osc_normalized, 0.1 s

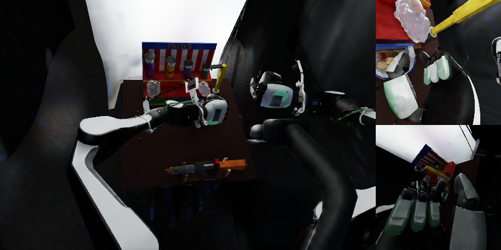R 508 -266 201, 64 7 -76, 10 -100 -1, 29, tips 45 99 69, 47 45 73, 21 76 6, 35 73 -11, 48 72 -25. L 524 -102 44, 50 -5 -86, -10 -100 0, 27, tips 31 -97 73, 31 -43 75, 20 -73 13, 36 -71 1, 49 -73 -16. Camera -34 159 800, 52 -20 -83, -16 -98 13

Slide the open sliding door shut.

[0.000, 0.000, 0.000, 0.000, 0.000, 0.000, 0.25, 0.000, 0.000, 0.000, 0.000, 0.000, 0.000, 0.000, 0.000, 0.000, 0.000, 0.000, 0.000, 0.000, 0.000, 0.000, -0.003, -0.031, 0.001, 0.000, 0.000, 0.000, 0.32, 0.000, 0.000, 0.000, 0.000, 0.000, 0.000, 0.000, 0.000, 0.000, 0.000, 0.000, 0.000, 0.000, 0.000, 0.000]
